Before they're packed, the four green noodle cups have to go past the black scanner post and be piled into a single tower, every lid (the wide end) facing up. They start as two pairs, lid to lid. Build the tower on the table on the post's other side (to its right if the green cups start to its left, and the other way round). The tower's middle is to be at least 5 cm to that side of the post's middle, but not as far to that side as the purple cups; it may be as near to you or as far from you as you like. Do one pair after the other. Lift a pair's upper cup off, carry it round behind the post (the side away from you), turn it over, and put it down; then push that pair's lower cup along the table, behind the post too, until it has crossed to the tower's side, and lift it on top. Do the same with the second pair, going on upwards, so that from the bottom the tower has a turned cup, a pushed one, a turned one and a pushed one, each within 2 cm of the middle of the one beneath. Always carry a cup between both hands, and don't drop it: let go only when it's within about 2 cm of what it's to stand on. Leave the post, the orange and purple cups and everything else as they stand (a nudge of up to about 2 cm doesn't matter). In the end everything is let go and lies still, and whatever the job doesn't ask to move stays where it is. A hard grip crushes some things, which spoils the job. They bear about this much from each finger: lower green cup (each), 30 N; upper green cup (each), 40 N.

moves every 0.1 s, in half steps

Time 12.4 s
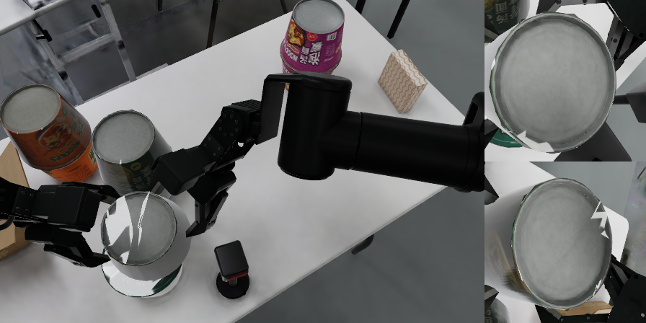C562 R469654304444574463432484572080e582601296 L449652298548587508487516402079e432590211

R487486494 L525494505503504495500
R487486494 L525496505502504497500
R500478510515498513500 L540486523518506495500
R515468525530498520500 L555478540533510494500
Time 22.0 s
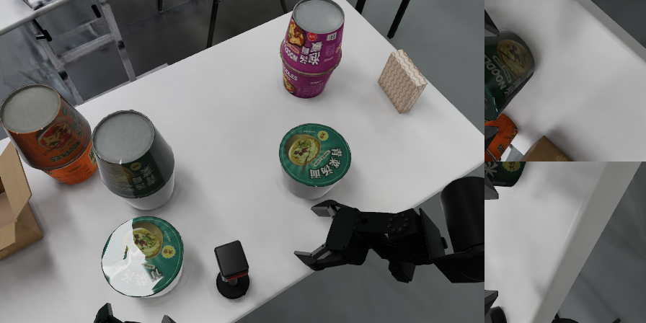C562 R527685307436572528460500408088e633596288 L455667269460574553416447512088e427594188

R486500500 L487500487501494503500
R486500503 L489498488499494504500
R486500503 L492500487499496504500
R486500503 L491500489499496504500e504508491
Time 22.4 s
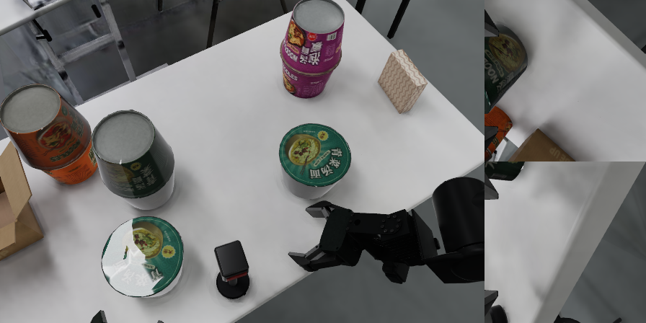C562 R525685307436572527460500408088e631597288 L453667266456573552418444509088e427594186

R486500503502500501500 L489500488499494504500
R491498503 L495498494
R496498502
hold
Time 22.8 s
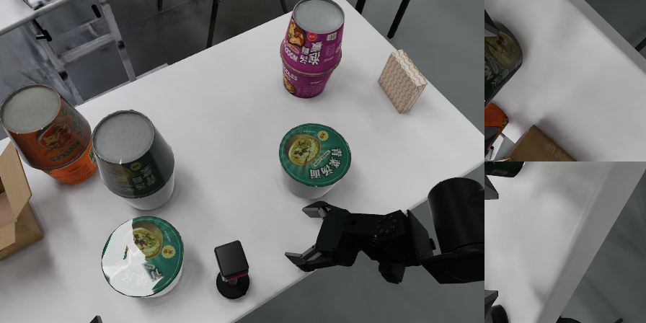C562 R523685307436572528460500408088e630598289 L452667265454573551418443507088e428595186

hold
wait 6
R497500501 L500522510500500500486
R496500502 L501544520500500500486
R494500501 L506556526500500500490
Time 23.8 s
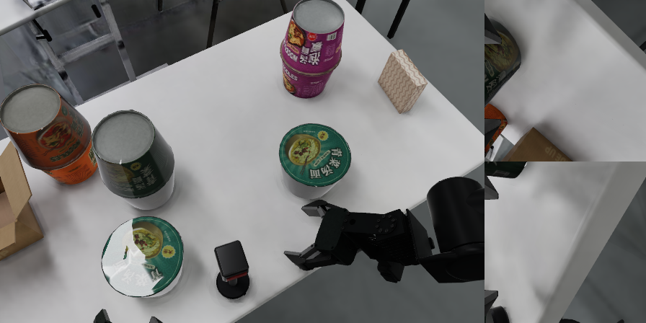C562 R523685308436571528460500408088e630598289 L452672268453572551418442506075e429597188

R493500503 L505554528
R493500503 L506548531
R493498503 L505542532
R494500501 L505528535
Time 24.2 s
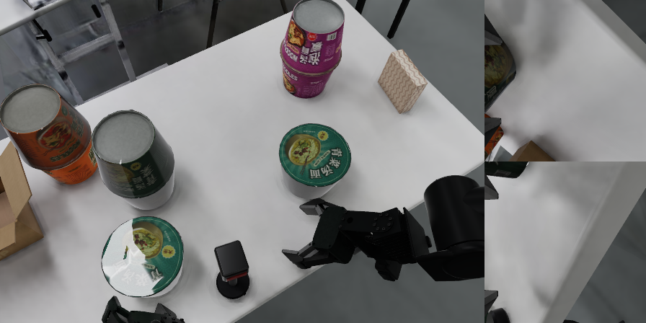C562 R522685308436571528460500408088e629598289 L452680274453572551418442506075e432602192

R493500500 L504518534
R493500500500502500500 L510506543499514502500
R494498501 L516502547498528503500
R496500499 L523498555499536502500
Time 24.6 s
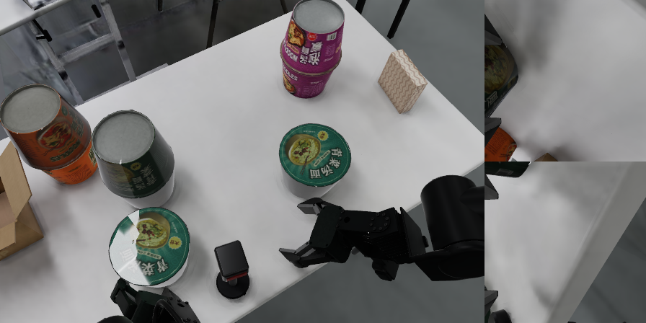C562 R521685309436571529459501409088e628599289 L455682283460572556420442517075e434601199

R496500499 L525498556497540501500
R496500499 L528498555497540501500
R494500501 L529500554498538499500
R494500501 L535502548498538496500
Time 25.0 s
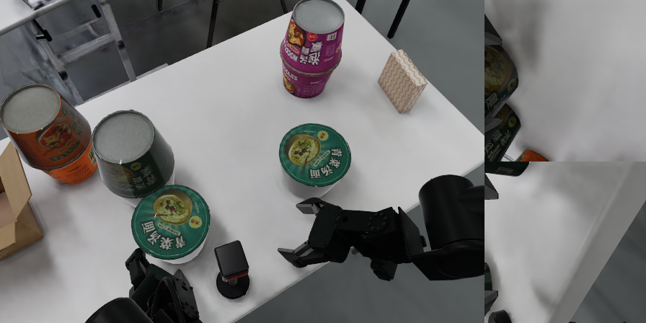C562 R520685309436571529459500409088e628599289 L461682294478574563427444539075e433597205

R494500501 L536500546498540496500
L538500543497540493500
R497500501 L538502540496538492500
L539504536494536491500
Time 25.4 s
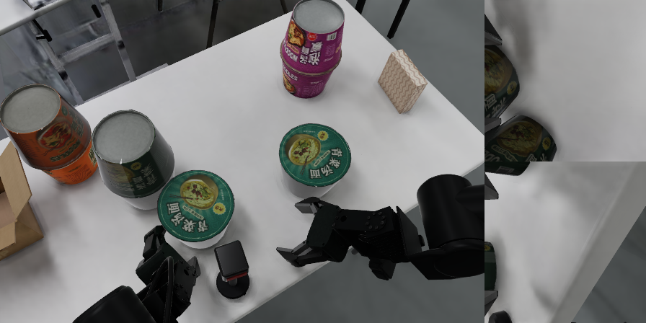C562 R520685309436571529459501409088e627599290 L469683302501576565437450560075e432592210

R497500501 L541504535494536491500
R497500501 L542504531490536490500
L541504528488536489500
L540504527486534488500
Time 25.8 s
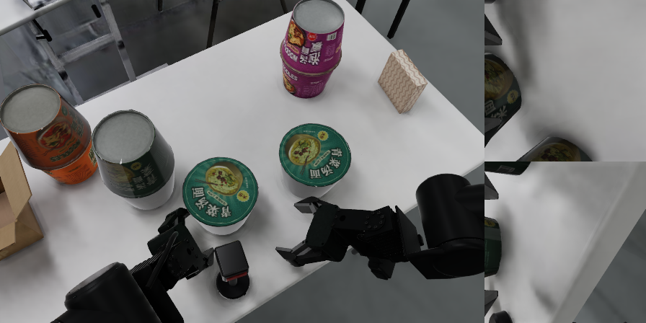C562 R519685309436571529459500409088e627599290 L479683308524580555451461578075e434588216

R497500501 L537506520485530490500
L522502515492518494500
L519502511489516495500
L522506507483518493500
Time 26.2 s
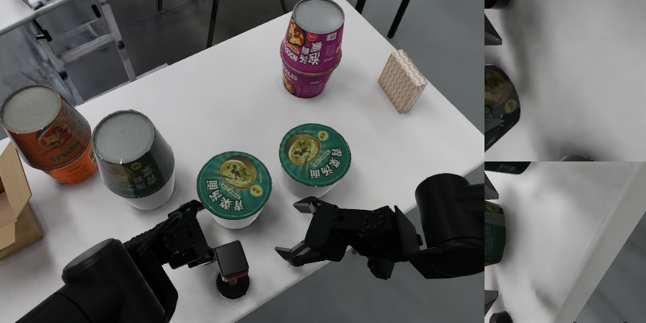C562 R519685309436571529459500409088e627599290 L484684310537583543461472588075e437588221

L524502514487518494500
L510502507494510498500
L509504504491510499500
L513504502486512495500
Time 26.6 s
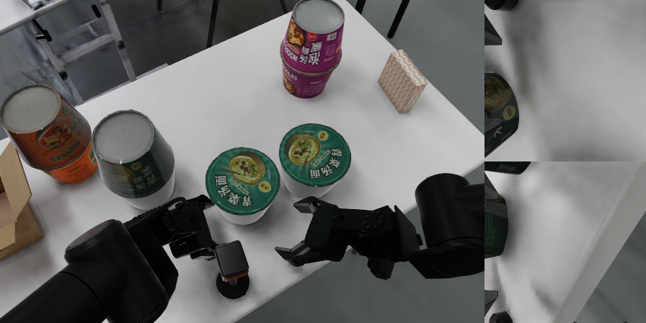C562 R519685309436571529459500409088e627599290 L488685311543584533468480593075e440588226

L514500507486512495500
L510502507486510495500
L512500508479514495500
L512500508470516494500
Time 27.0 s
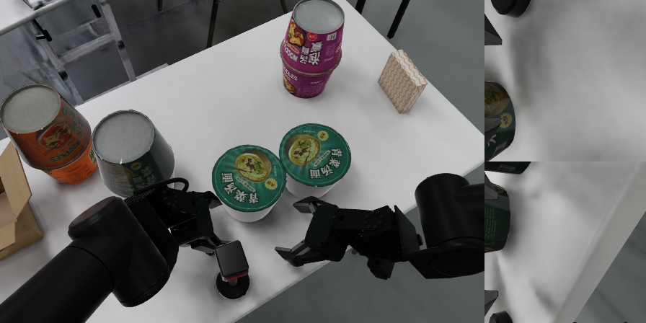C562 R519685309436571529459500409088e627599290 L490685311549586516477495597075e446589232

L508500510482510498500
L502502508
L500502500
hold
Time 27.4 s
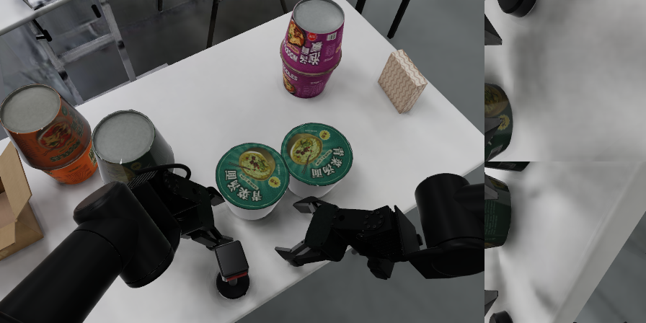C562 R519685309436571529459500409088e626599290 L491685312550586511479500598075e450589235

hold
R497500512500514500486 L495500514500488500500
R495500525500528500486 L491500528499476497500
R488500528499534502490 L494500537499472497500
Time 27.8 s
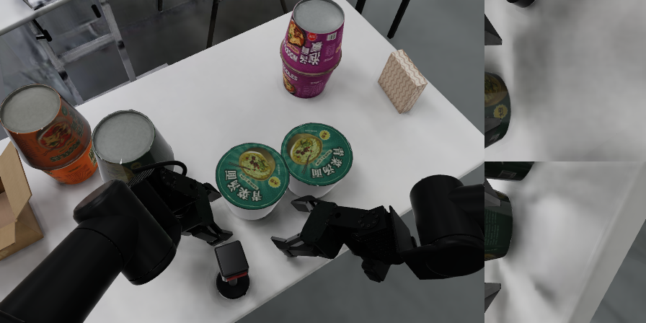C562 R518685313441571537447501415076e625601289 L489685316549586516469500595075e451590236

R486502531501534503500 L497500539501472498500
R480502533502528501500 L505500535501478498500
R480502530500520500500 L508500527501482498500
R478498526499512502500 L514500522501488498500
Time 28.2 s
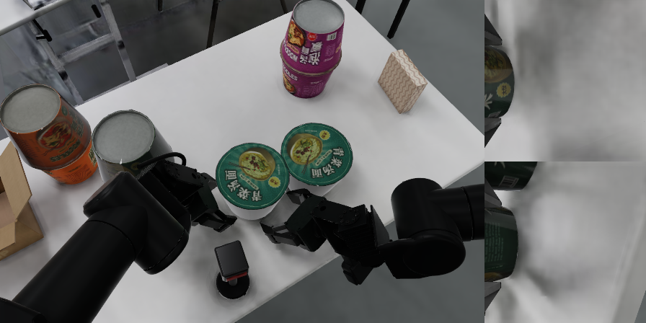C562 R515685319448571547433500426075e619605289 L490685322547585524455500589075e454591237

R479498524502508501500 L518500517
R479498517 L520500509
R477500509 L522500500
R484498492 L516498487
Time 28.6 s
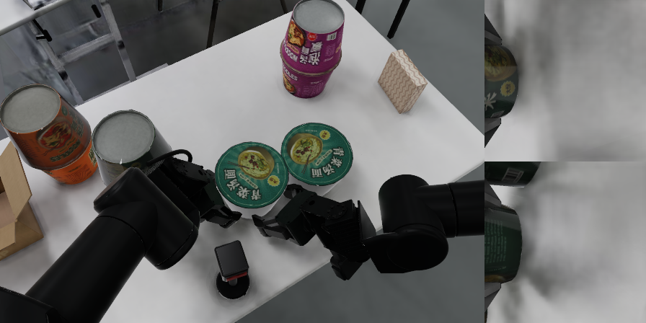C562 R512686322450571549431501428075e616607289 L492685324546585525453499588075e456591238

R489496478 L515496474
R491494467 L512498465
R491496460 L511498462
R490494454 L510498456
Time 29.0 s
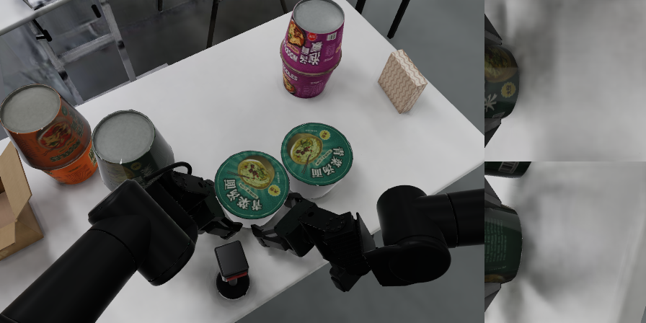C562 R511686316450571550431502428076e616608288 L492685318546585526453499588075e450591234

R489494452 L510498453e466504468
R489496452 L510498453e469506467
R491496453 L511498455
R504496469499492502507 L500498471499506497500
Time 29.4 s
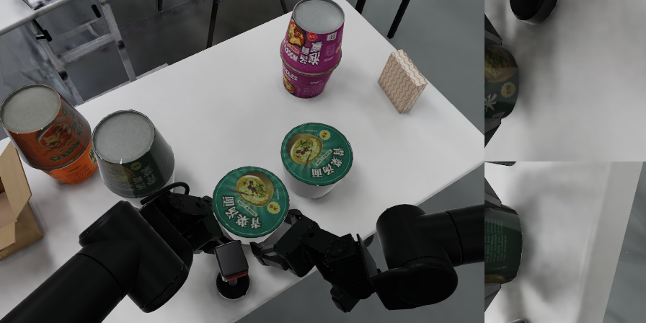C562 R511686308449571549432501427076e617609287 L492685310546585525453499588075e444591228

R518494484497484501507 L488498489501510496500
R525496505498476499505 L485498504502514494500
R523496513498470496500 L479502510501516496500
R517498514501482496500 L487504505501510498500
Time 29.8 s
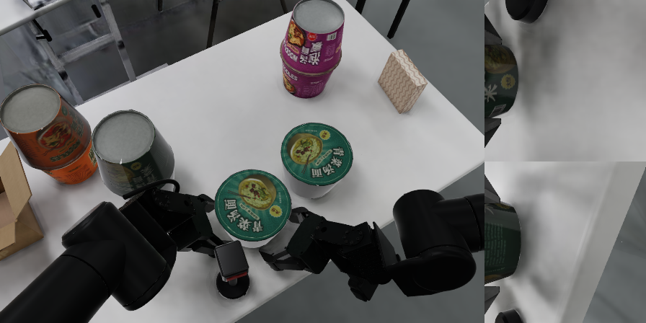C562 R514685308443573538445500417082e621604289 L490684310552583521462500593075e444591228

R512496515501484498500e511486505 L495506504501508498500
R510502507499478497500 L495504504501512498500
R515500517501482496500 L494504505499512497500
R511498520501482496500 L497504508501512496500
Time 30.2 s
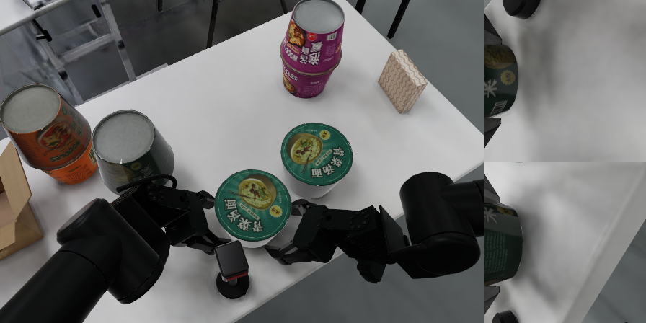C562 R515685309439574529457500410082e623601290 L489685312556581517470500595075e446592230

R510500517499478497500 L497504508502512497500
R510500517501478496500 L497504508501510498500
R511502512501490496500 L498502503
R504500508
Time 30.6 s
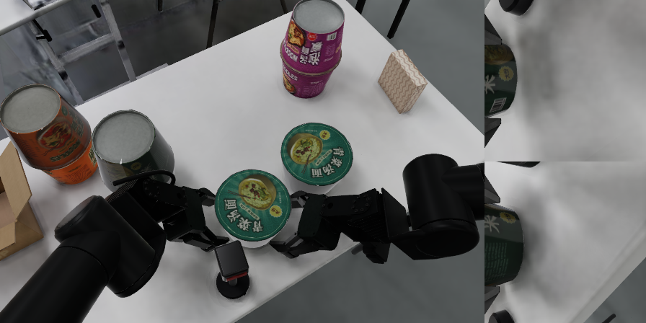C562 R516684311437575522467500405082e623598292 L489685313558580515475500597075e449593232

R506504502
R504504501
R504502501
R504502501
R504502501
hold
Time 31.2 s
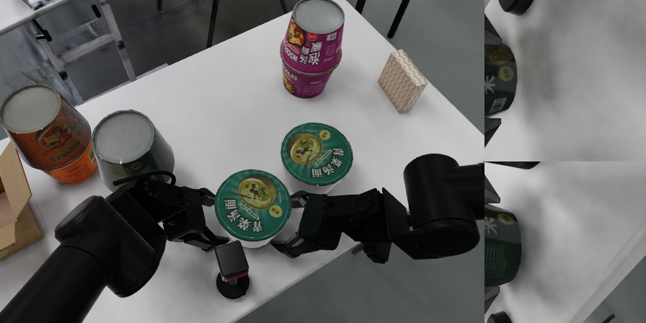C562 R517685312438575522467500406082e623598292 L489685313558580515475500597075e449593232

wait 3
R486502503 L512500503
R474504506 L525500505
R468500505500498500492 L537498506
R471494504500500500492 L537498503
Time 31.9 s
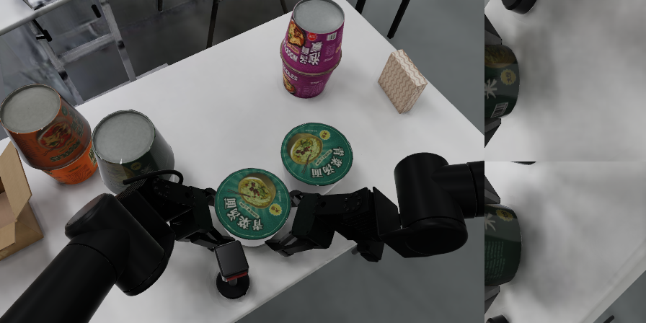C562 R514686313439576522467501406080e620599293 L491686313556581515474500597075e450593232

R477492501501506503494 L529496503501496498500
R478490500499510504500 L530494501501494496500
R481466496499504504500 L526470498500496493500
R479442498 L524446497501498491500
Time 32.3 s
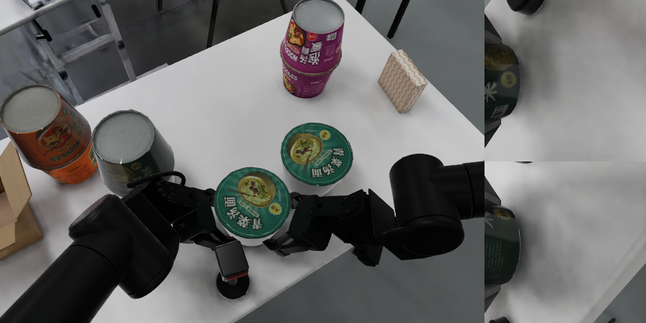C562 R513684312441577524463501407078e619599293 L492684313555581517469501595076e447592231

R479420505503494507500 L523426501506496487500
R479412505502490508500 L525420502508494481500
R483410508500486507500 L528420502507492478500
R485410512501486506500 L530420506509492477500
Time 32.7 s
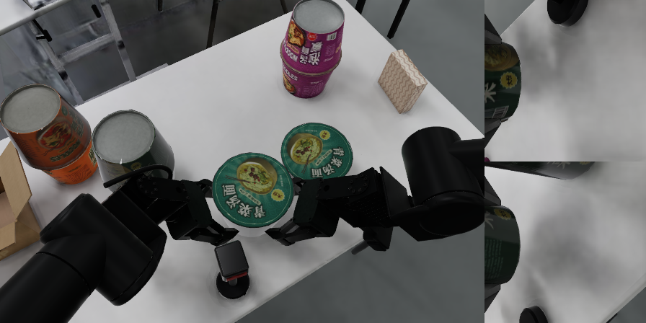C562 R513671314439576520469500405078e622593296 L493670313562575525462500593076e440588226

R484438506503490507500 L527448504507496486500
R483466500503496507500 L523476501504502493500
R483484496 L523492499
R482486495 L523492499
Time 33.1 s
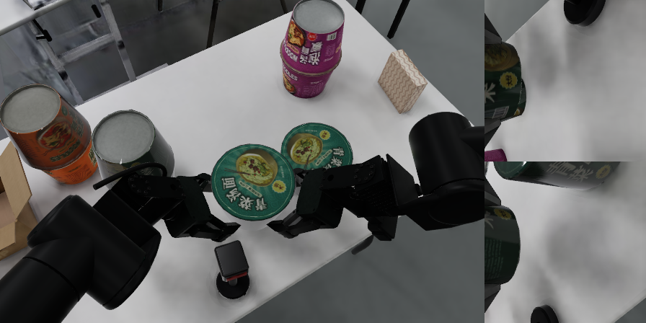C562 R513667315438576520471501404078e623590297 L493666313563572528460499592076e438587224

R482486495 L523492499
R482486495 L523492499
R482486495 L523492499
R482486495 L523492499
R491464506499492504500 L532470507503498488500
R499440516499486504500 L540448515507492483500
R507434532501484503500 L550442527508490481500
R512442535499484502500 L555450533507490486500
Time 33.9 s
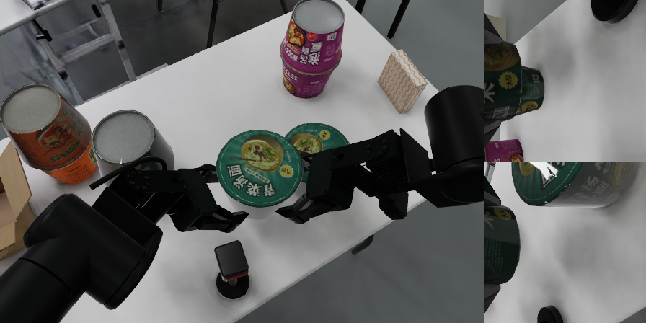C562 R517660319437577514479501402078e626585297 L497659317566566535454500589076e437586223

R519454540499486502500 L562462537506492487500
R525462541500488500500 L567466541507492490500
R529470539500490500500 L570474540504494491500
R530476537499490502500 L571476538503494492500
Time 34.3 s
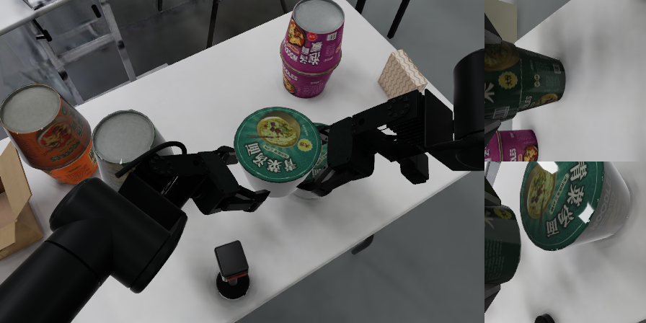C562 R524655327438578510485501401078e630580297 L505655324566563541448500585077e440587226

R532480534499490502500 L572480539504494493500
R535480534499490502500 L573480538504496493500
R535482531499490502500 L575482536503496492500
R535484531498490503500 L576482535503496492500
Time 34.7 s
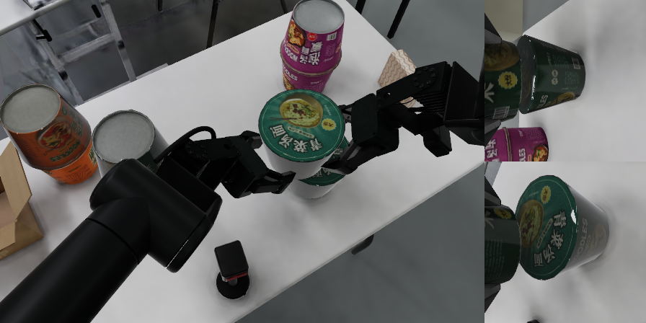C562 R535653337439579506492501400078e635576296 L516654332565561546442500582077e448589233

R534490525498490503500 L574488531503496495500
R530494520499492504500 L569490527503496495500
R517496511499492504500 L555492518
R505506503498494503500 L543500512
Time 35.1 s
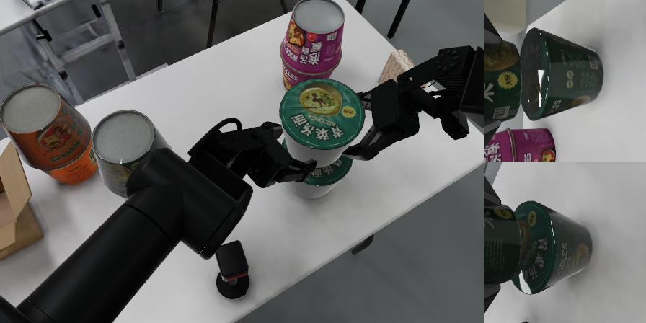C562 R543653342439579504495501400078e638575294 L524654337564560549439500580077e454591237

R498512499498494503500 L536508508501500496500
R495516497498496503500 L534510506
R490510493 L529504503
R487508491 L523502501
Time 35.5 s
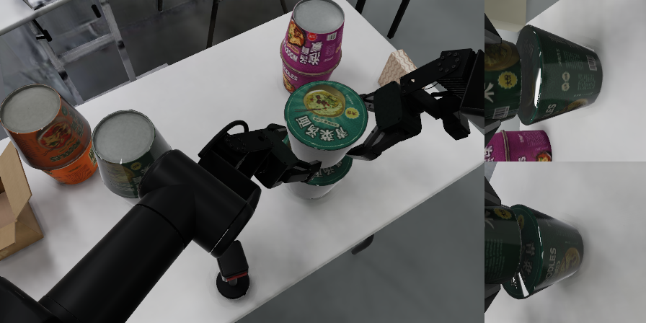C562 R545656344439579503496501400078e638576294 L527657338563560549438500579077e457593238

R483508489 L522504500
R483512489 L522506500
R483512489 L520506499
R483510489 L520506499
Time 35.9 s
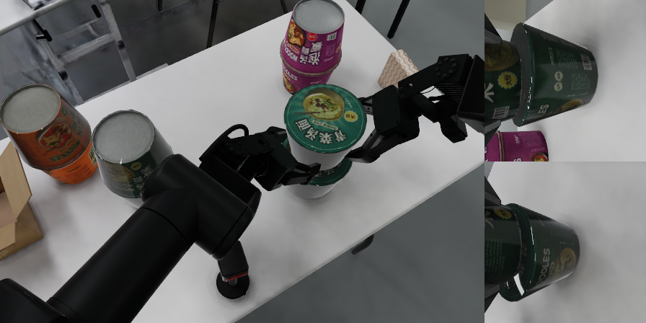C562 R546659344439579503496501400078e637576294 L527660338563560549438500579077e458594238

R483506489 L520500499
R482500490 L520494499
R481498489 L520492499
R483496489 L520492499
R483496489 L520492499
R483496489 L520492499
R483496489 L520492499
R483496489 L520492499
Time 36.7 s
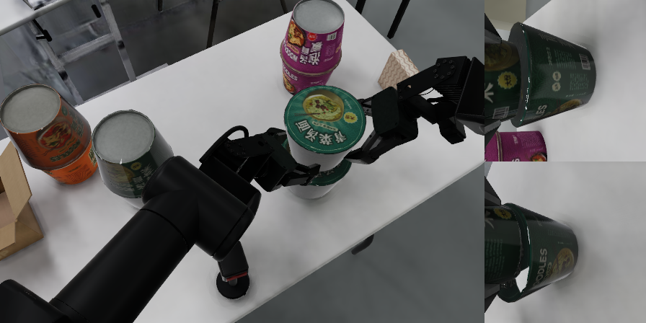C562 R545660344439579503496501400078e637577294 L527661338563560549438500579077e458594238

R509496494501490503511 L498492489502508497512
R533496501499484502511 L474492478502514497512
R541474504497490505508 L459488486500508500509
R537450506498500506500 L452486499499500504500
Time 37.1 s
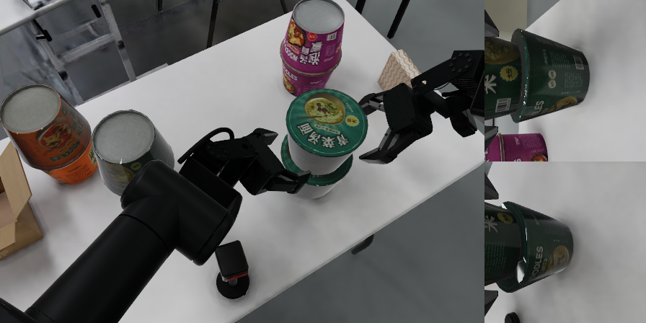C562 R551657343437577497503499400088e640575292 L521659335567559546443500582088e454593236

R521430502499500512500 L457476500498500506500
R512424501498498513500 L450474500497500505500
R499430502498498513500 L441470501497498505500
R484434502498498513500 L437468501496498507500
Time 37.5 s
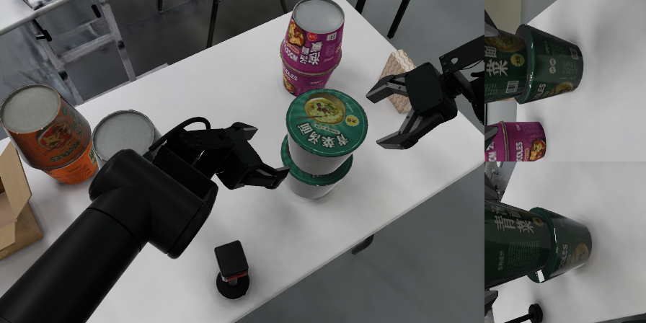C562 R553643343430572495504498400088e645571289 L511654335564563544443500582088e449588235

R467444502498498513500 L435466499496498507500
R456450504498498513500 L437464501497498508500
R441460501498498513500 L438468499497498508500
R434468501497498512500 L438468499497498505500
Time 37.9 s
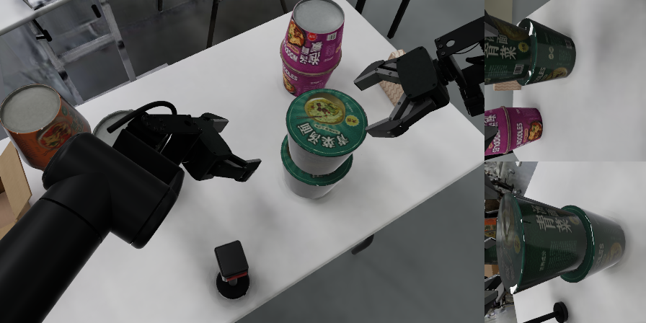C562 R544635343424565493505496400088e643571290 L498647335561567543442500581088e444582233

R428478502498498511500 L442472497497498505500
R427482504499498509500 L442474497497496505500
R427486501498498506500 L446478497497496505500
R426488503498498506500 L447480496497496505500
